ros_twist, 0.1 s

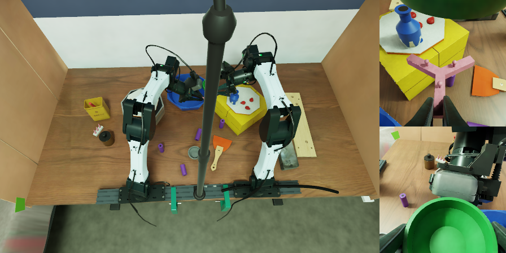R 364 -62 306, -3 91 -40, 100 5 2, 66. L 375 -20 206, -14 -84 -52, -99 17 0, 8. Camera -189 46 992, 47 -1 -88, -4 -100 0

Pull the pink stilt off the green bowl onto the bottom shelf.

right_twist: {linear: {x: -0.001, y: 0.000, z: 0.003}, angular: {x: -0.02, y: 0.02, z: 0.00}}
right_gripper: {position: 0.048}
left_twist: {linear: {x: 0.001, y: 0.003, z: -0.003}, angular: {x: -0.01, y: -0.03, z: 0.00}}
left_gripper: {position: 0.000}
